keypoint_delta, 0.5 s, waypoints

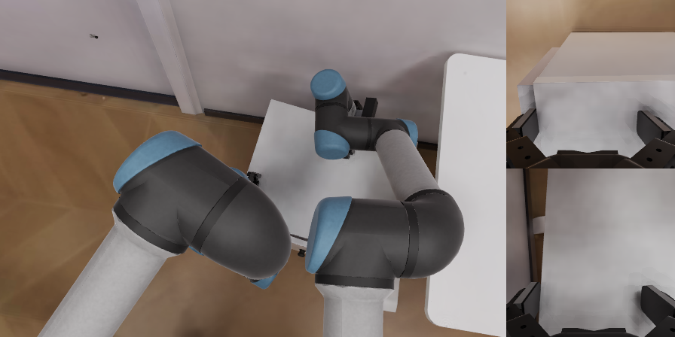R 281 1263 382, 40 90 -17, -30 -5 -95, 85. L -7 1264 199, 15 99 1, 30 -5 95, 85. Camera 989, 0 97 23, 100 0 0

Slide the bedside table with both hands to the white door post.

R497501495499501491496501501 L493499502502501499499501500
